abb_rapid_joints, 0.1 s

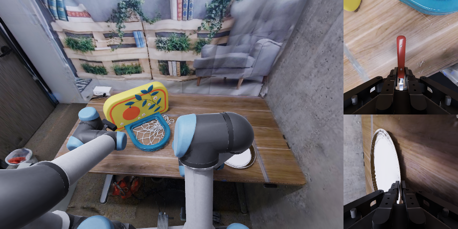R joints -173 -56 133 -178 -144 167, 457 -257 28, 21 -79 -57, -15 55 -82, 5. L joints -182 -90 130 -130 -90 27, 404 367 107, 0 0 -100, -49 -87 0, 13. Camera -54 -15 907, 68 3 -73, 5 -100 0
T_ROB_R: MoveAbsJ [-172.5,-55.8,132.8,-177.6,-144.4,167.1], vmax, fine, tool0;
T_ROB_R: g_MoveTo 5.2;
T_ROB_L: MoveAbsJ [-182.1,-90.2,130.0,-129.8,-90.3,27.2], vmax, fine, tool0;
T_ROB_L: g_MoveTo 12.6;

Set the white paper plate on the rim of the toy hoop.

T_ROB_R: MoveAbsJ [-172.2,-56.0,132.8,-177.1,-145.6,167.4], vmax, fine, tool0;
T_ROB_R: g_MoveTo 0.0;
T_ROB_L: g_MoveTo 0.0;
